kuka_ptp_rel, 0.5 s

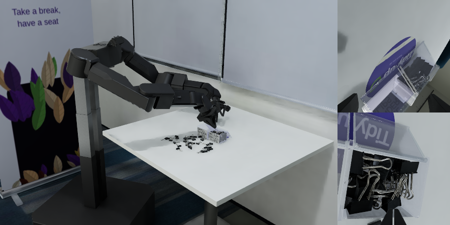R joints -68 1 80 -48 -38 20 52, 618 56 87, 47 19 -86, 87 -27 41, 1. L joints 45 -29 -29 49 113 35 -58, 598 263 58, 40 -72 -56, 62 -24 75, 60. Camera 987 -1670 802, -32 88 -34, 94 34 0

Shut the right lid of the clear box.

R: PTP_REL {A1 4.30, A2 5.60, A3 -6.43, A4 -6.12, A5 -6.05, A6 -3.60, A7 -1.90}
R: GRIP(1.3)
L: GRIP(60.5)
